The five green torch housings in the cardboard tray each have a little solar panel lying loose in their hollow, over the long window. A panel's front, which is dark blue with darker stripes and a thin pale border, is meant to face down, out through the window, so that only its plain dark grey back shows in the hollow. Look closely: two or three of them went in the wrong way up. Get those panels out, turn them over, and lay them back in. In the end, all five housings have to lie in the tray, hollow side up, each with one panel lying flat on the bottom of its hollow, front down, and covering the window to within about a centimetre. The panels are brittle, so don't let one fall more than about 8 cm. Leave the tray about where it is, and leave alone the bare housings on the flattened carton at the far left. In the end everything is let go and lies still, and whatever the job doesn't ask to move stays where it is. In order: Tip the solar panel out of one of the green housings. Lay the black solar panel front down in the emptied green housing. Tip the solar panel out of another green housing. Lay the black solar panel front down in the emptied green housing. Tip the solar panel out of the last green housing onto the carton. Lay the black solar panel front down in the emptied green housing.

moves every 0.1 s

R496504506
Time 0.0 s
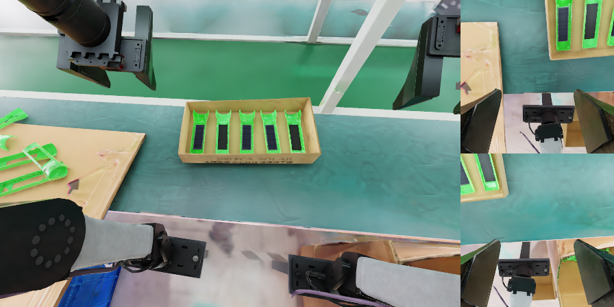C562 R579561303508588546599498486087 L451562320506590544599499489087

R492508511500501500500
R484515519498501501475
R478521525497501501475
R484518522497502501484
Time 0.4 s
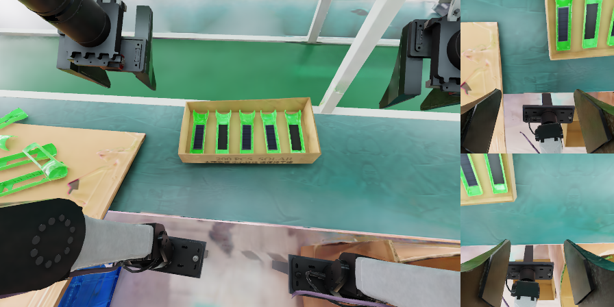C562 R572566308504589545600500491063 L451562320506590544599499489087

R484521521497503501500
R483520522497503500500
R479523524497503500500
R476526527496502501500
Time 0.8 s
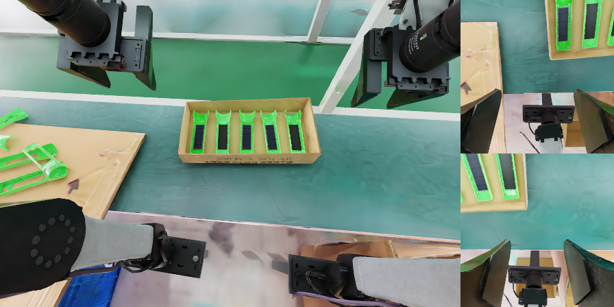C562 R565572315502591542600501493063 L451562320506590544599499489087

R477527527495502501500
R478526526495502500500
R476526525495501500500
R475524526496501500500
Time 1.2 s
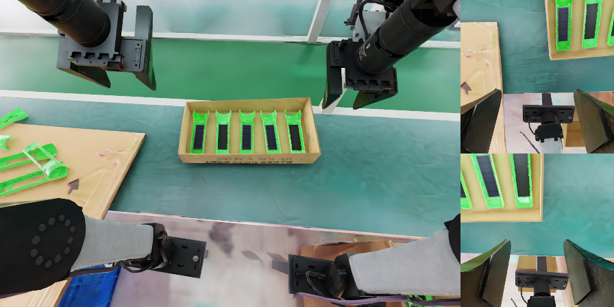C562 R556582322499594535600502496063 L451562320506590544599499489087

R476522526497501500500
R476520527497501500500
R476518528498501500500
R476517528498501500500
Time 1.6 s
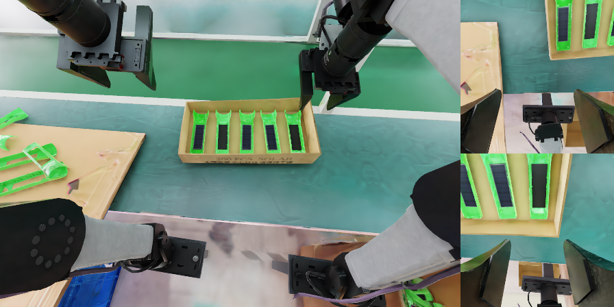C562 R547590330497596529600503499063 L451562320506590544599499489087

R476519526497501500500
R475521526496501499500
R476521524496501499500
R476523523495500499500
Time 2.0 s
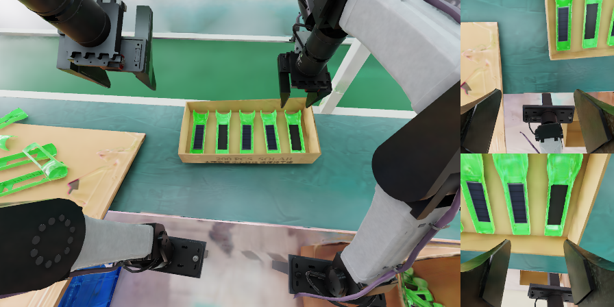C562 R538598338496597525600504502063 L451562320506590544599499489087

R479523520494500499500
R482521516494501499500
R487516507494501499500
R491514502493501499500
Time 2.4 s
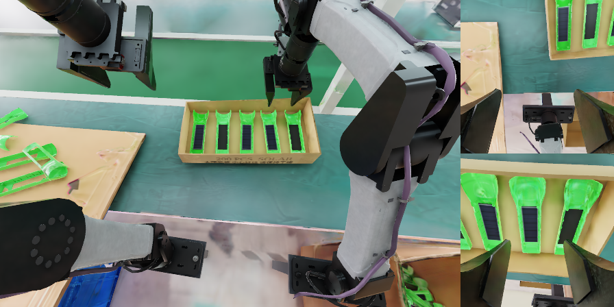C562 R532605346495597524600504504063 L451562320506590544599499489087

R493512500493501499500
R493513500493501499500
R494514496493501498500
R495512494493501499500
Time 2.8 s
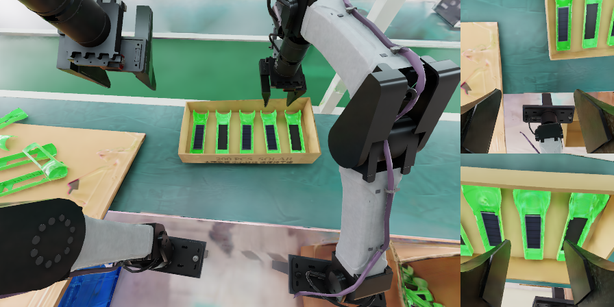C562 R531608348495598521600504505063 L451562320506590544599499489087

R496510493494502499500
R498509494494502499500
R499511494494502498500
R499513494493502498500
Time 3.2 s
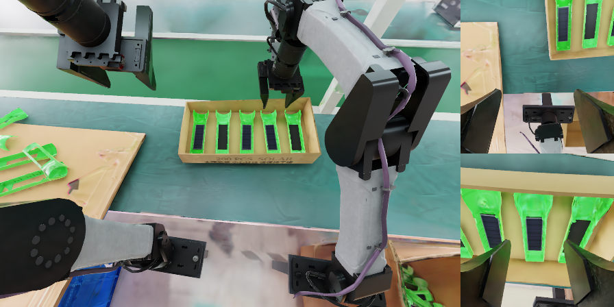C562 R530611349495598520600504504063 L451562320506590544599499489087

R499512493493502498500
R499508493494502499500
R500504492495501499500
R500502492496501499500
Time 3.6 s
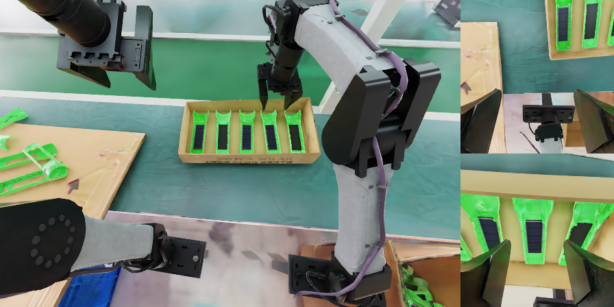C562 R530613349496598518600504504063 L451562320506590544599499489087

R500502492496501499500
R500502492496501499500
R500502493496501499500
R499502494496501499500
R499502497
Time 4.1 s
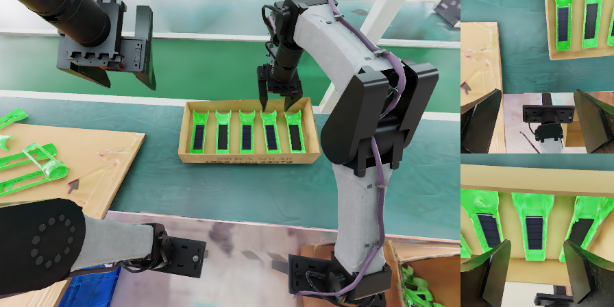C562 R530613347496599515600503503063 L451562320506590544599499489087

R500502498
hold
hold
hold
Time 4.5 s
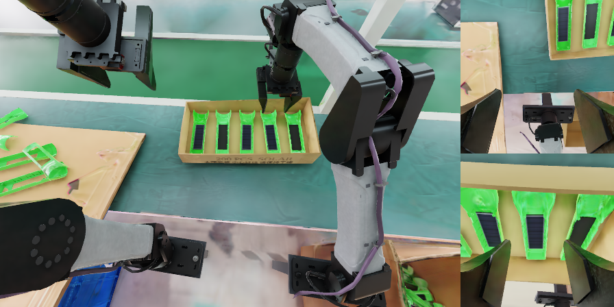C562 R530613346497599514600503503063 L451562320506590544599499489087

hold
R499507500499500499500
R498515499497499499500
R496522498495499498500
R495526497494498498500
R496525497494499498500
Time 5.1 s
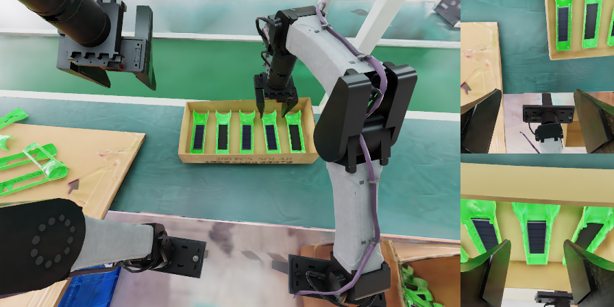C562 R529620345498600508600502504063 L451562320506590544599499489087

R498520498496499498500
R500512499
R501510500498500499500
R501511500
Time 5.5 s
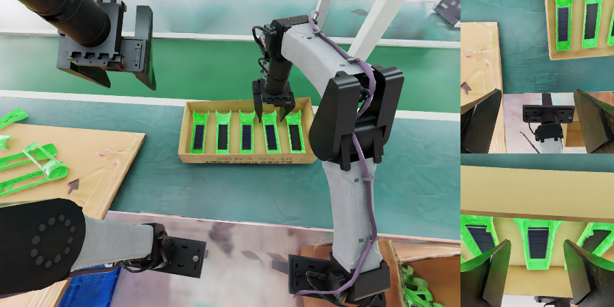C562 R528624345499600505600501504063 L451562320506590544599499489087

R501514499497500499500
R501512499
R501511499
R501510500498500499500
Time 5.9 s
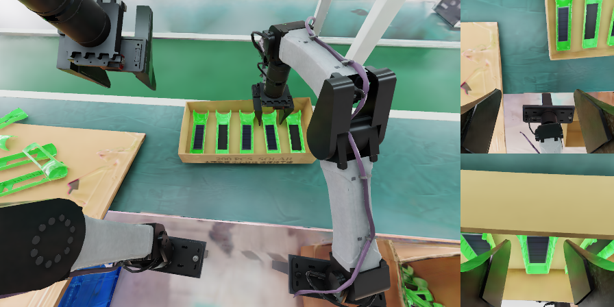C562 R528626344499600502600501504063 L451562320506590544599499489087

R501512499
R501512499
R501508500
R501506500
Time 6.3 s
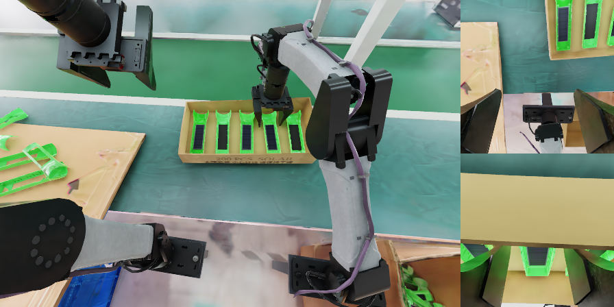C562 R528628344500600501600500504063 L451562320506590544599499489087

R501506500
R501506500
R501506500
R501505500
R501504500
R501502501
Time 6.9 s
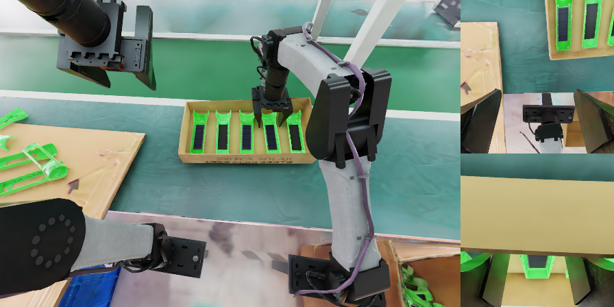C562 R528629344500600501600500504063 L451562320506590544599499489087

hold
hold
hold
hold
R501500499499500500460
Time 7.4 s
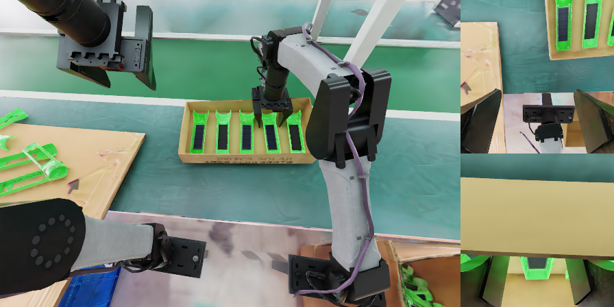C562 R529629344500600501600500504055 L451562320506590544599499489087

R500500499499500500460
R500500500499500500460
R500500499499500500460
R500500499499500500460
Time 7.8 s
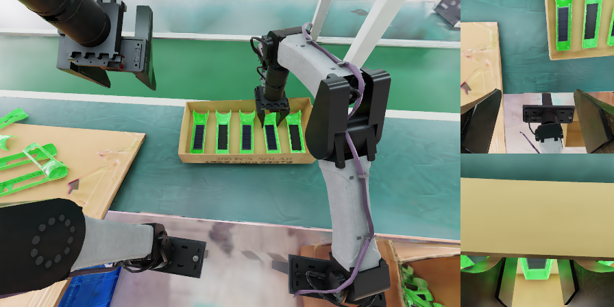C562 R529629344500600501600500504044 L451562320506590544599499489087

R500500499499500500460
R500491500502500501490
R500482501504500501490
R499472501507500502490
R499463501509499502490
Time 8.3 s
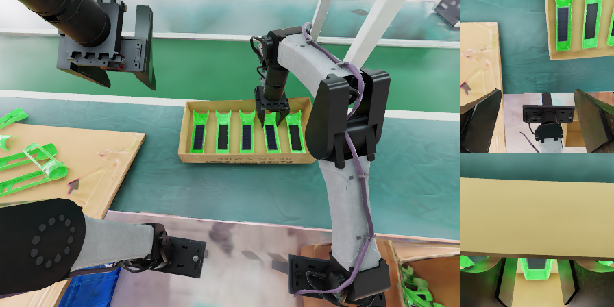C562 R529629344500600501600500504044 L451562320506590544599499489087

R499446502513499503490
R499431504518499504490
R501416506523500505490
R502429505520500504490
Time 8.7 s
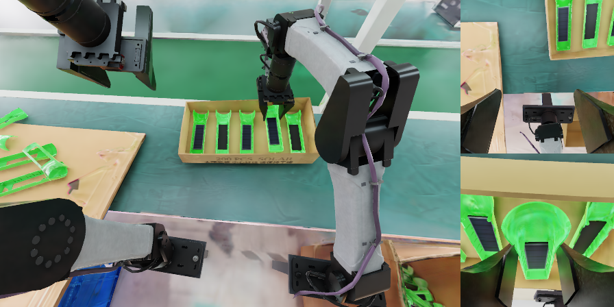C562 R529616344498599511600502504044 L451562320506590544599499489087

R504429506521500504490
R517439499520502503490
R530442492521504501490
R541448487520505500490
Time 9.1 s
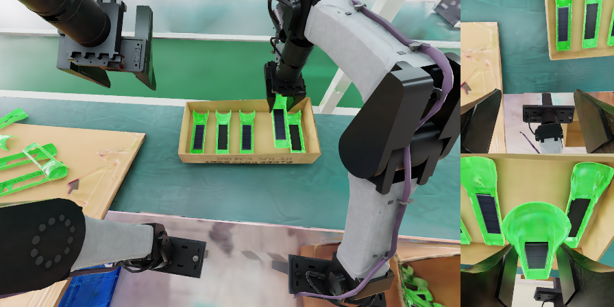C562 R533605340497598520600503501044 L451562320506590544599499489087

R545453491521506499490
R544462492519504498490
R530472497516502498490
R530476496515501497490
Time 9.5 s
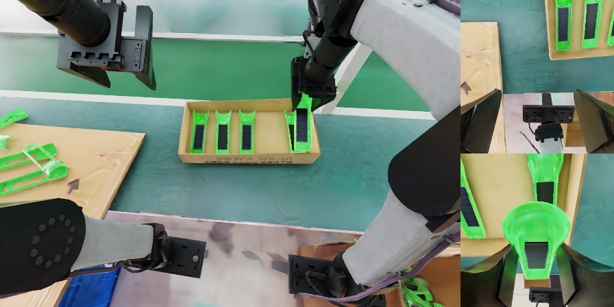C562 R546599335500596528600502494044 L451562320506590544599499489087

R533476494515501497490
R540474489515502497490
R533471494515502497490
R533471498517501497490
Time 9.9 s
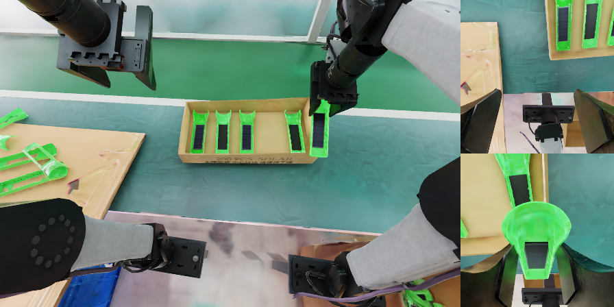C562 R556598331503595531599500489044 L451562320506590544599499489087

R535474498517501496490
R542476495517501496490
R534475499516501497490
R533473503518500497490
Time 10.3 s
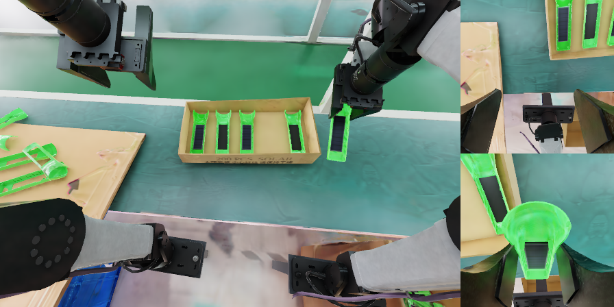C562 R569597328508593536599498483044 L451562320506590544599499489087

R533474505519499497490
R539475503519499497490
R531475504518499497490
R529473508519497497490
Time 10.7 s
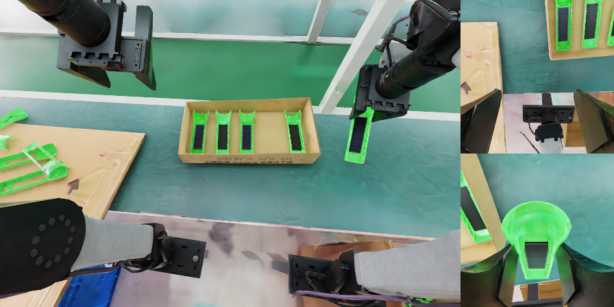C562 R581597326512590541597497477044 L451562320506590544599499489087

R530473511521497497490
R536473511522497497490
R530472510520498496490
R529470513521497495490
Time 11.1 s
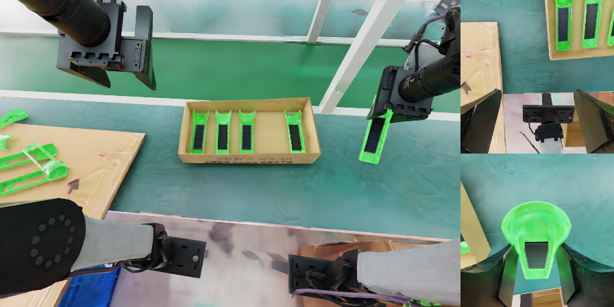C562 R593597326515587547596498473044 L451562320506590544599499489087

R530469516522497495490
R537469517523497495490
R531469514521498494490
R531471516521497493490
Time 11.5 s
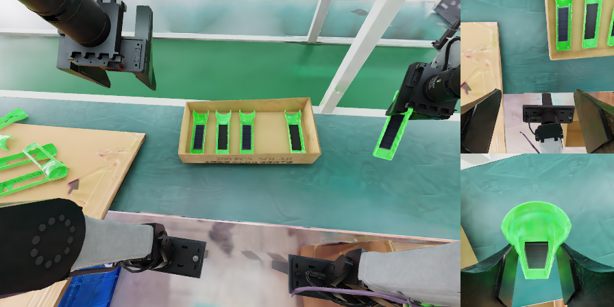C562 R604595327518582555595500469044 L451562320506590544599499489087

R532473519521496493490
R538473520522497493490
R533475517519497494490
R533479519518497493490
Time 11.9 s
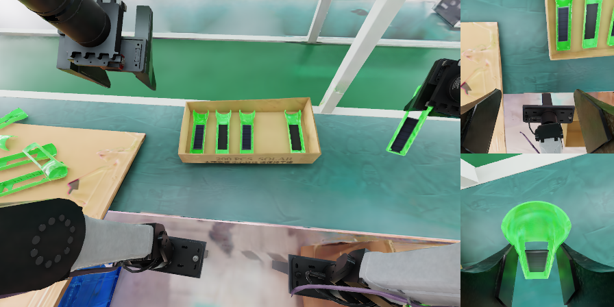C562 R615593329522575563594501466044 L451562320506590544599499489087

R535480521518496493490
R543479521520498492490
R536476518518497492490
R536472520519497490490
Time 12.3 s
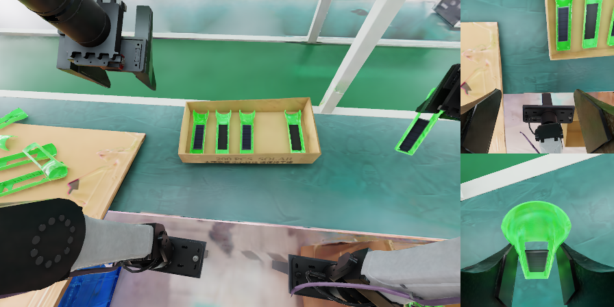C562 R625596330524571566593504463044 L451562320506590544599499489087

R538469522520497489490
R546469523521498488490
R539468520519497489490
R540465520519497488490
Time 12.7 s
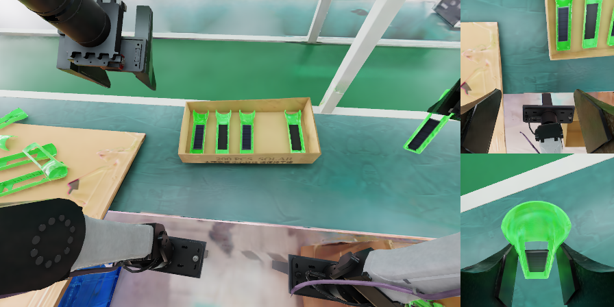C562 R636598331527565570591505460044 L451562320506590544599499489087

R541462521520497486490
R549463522521498485490
R539464518518497487490
R540465518518497487490
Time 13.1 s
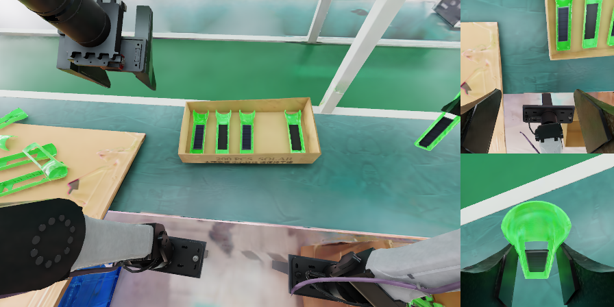C562 R648600333532559574590505457044 L451562320506590544599499489087

R541463518518497486490
R549464519519498485490
R538465515517498486490
R539466514517498486490
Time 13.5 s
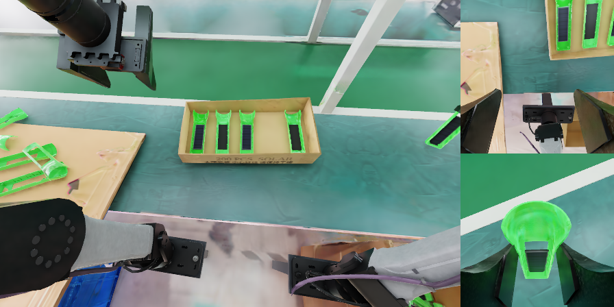C562 R659601335536553577589505455044 L451562320506590544599499489087

R540464515517498486490
R548464517518499485490
R538465514516499487490
R538466512516499487490
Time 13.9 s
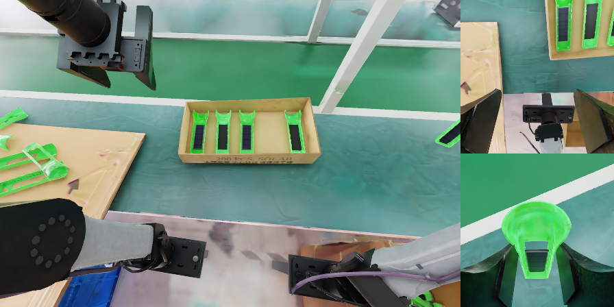C562 R671604336540546579588504453044 L451562320506590544599499489087

R539464513516498486490
R543463514517498485490
R536464511515498487490
R530465509514498488490
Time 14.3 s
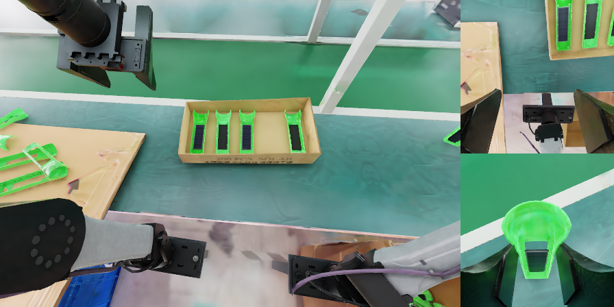C562 R680606337544541580587504451044 L451562320506590544599499489087

R525462510513498488490
R523461511513497487490
R521462510512497487490
R519464508511497488490
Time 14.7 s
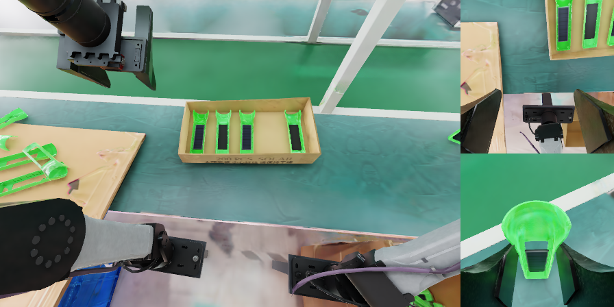C562 R687607338546536581586504450044 L451562320506590544599499489087

R516463507510497489490
R515463507510497489490
R515463507510497489490
R515464507510497489490
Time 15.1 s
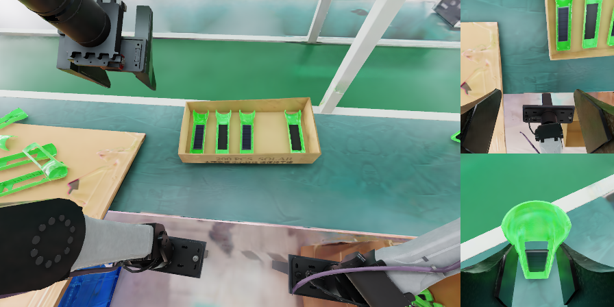C562 R690607339547535581586504449044 L451562320506590544599499489087

R514465506509497489490
R511465506509497489490
R508463506509497489490
R507462506509497489490
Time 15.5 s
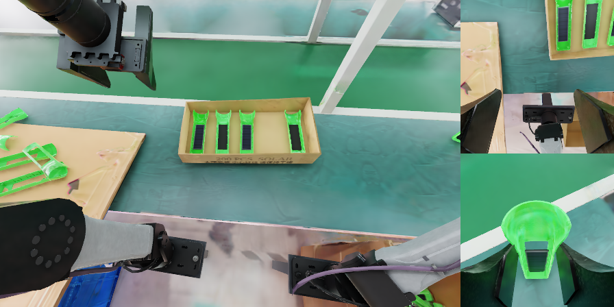C562 R691608339547534581586504449044 L451562320506590544599499489087

R507462506508497489490
R506463506508497490490
R506465505508497491490
R505469504507498492490
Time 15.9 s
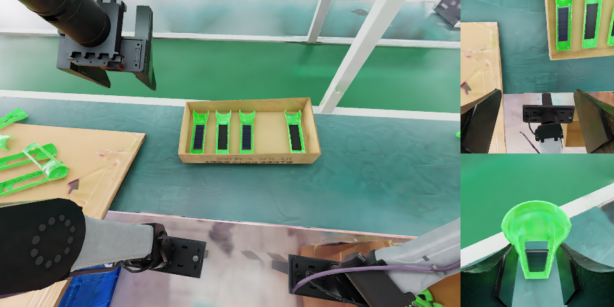C562 R692604340547529583587503450044 L451562320506590544599499489087

R504475503505499493490
R502482502503499495490
R501486501502500497490
R500489501
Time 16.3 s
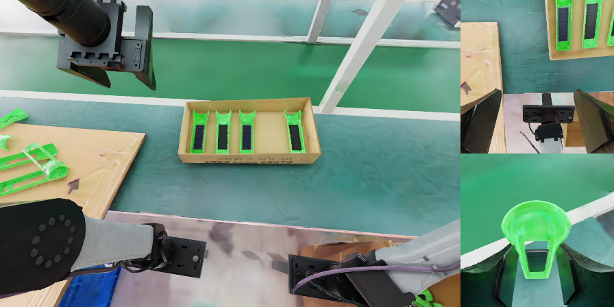C562 R693601340547524585587501451044 L451562320506590544599499489087

R500491500
R499493500
R499493500
R499493499
R499493500
R499494500
R499494499
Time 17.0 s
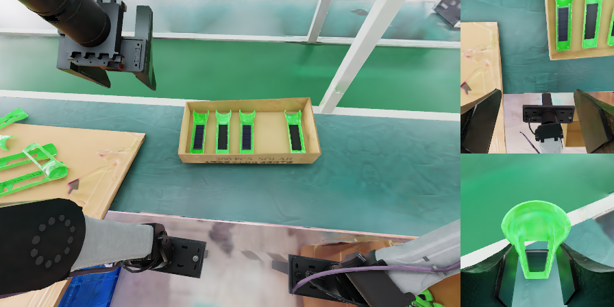C562 R693600340547524585587501451044 L451562320506590544599499489087

R499496500
hold
R500503500
R500505500
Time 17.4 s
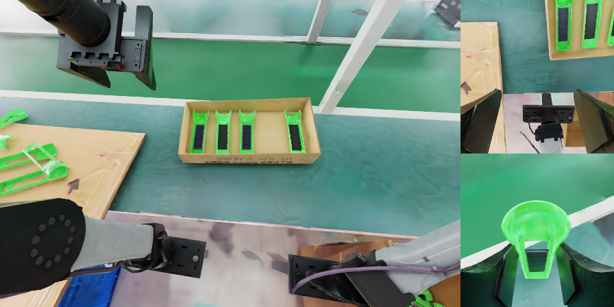C562 R693597340547523585587500451043 L451562320506590544599499489087

R500505499
R500505500
R500505500
R499500497505500496490
R498495493512500491490
R494497489515500489490
R494495485517501488490
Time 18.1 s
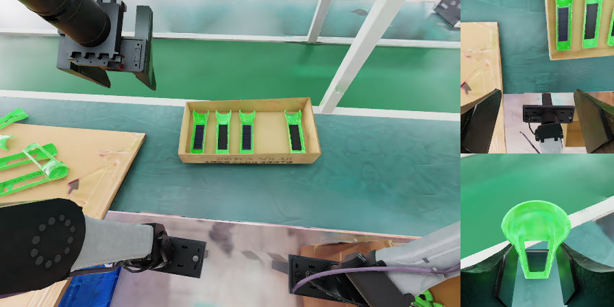C562 R691601338549515586587501450043 L451562320506590544599499489087

R494490482519500486490
R492484481521499485490
R490481481521498484490
R488481481521498484490
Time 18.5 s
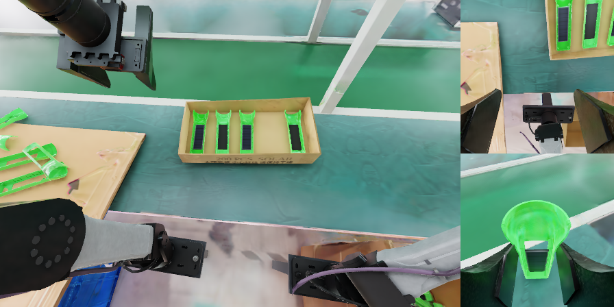C562 R689600333552496585586501448043 L451562320506590544599499489087

R487490482520498485490
R486501482519498488490
R492513490514499493490
R498530498508499498490
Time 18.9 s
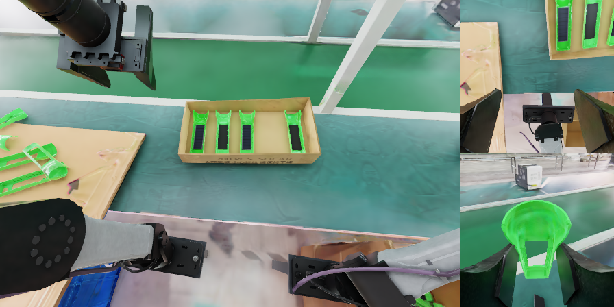C562 R687591329549471583586498449043 L451562320506590544599499489087

R503537505503499503490
R505535509501499504490
R507527510501500503490
R506525506
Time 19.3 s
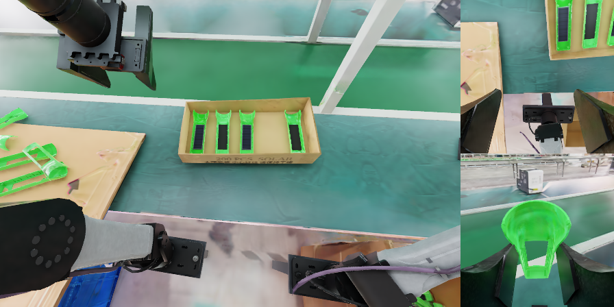C562 R688592330547468582586499450043 L451562320506590544599499489087

R505529507500501503490
R505532509499501504490
R506533510499501504490
R507532510499501504490
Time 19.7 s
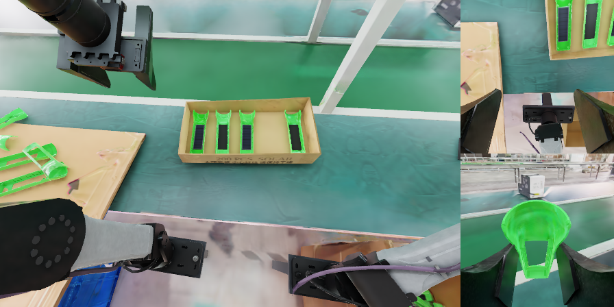C562 R688590332546466582587497451043 L451562320506590544599499489087

R507533507499501505490
R506536504498502506490
R505538502498502507490
R505539501498502507490
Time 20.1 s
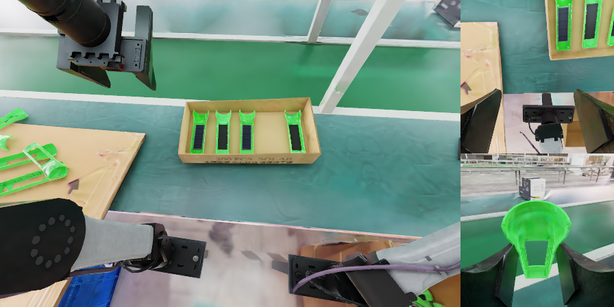C562 R689589333545464582587497451043 L451562320506590544599499489087

R505539501498502507490
R505539501498502507490
R504535501498502506490
R503522501499501504490
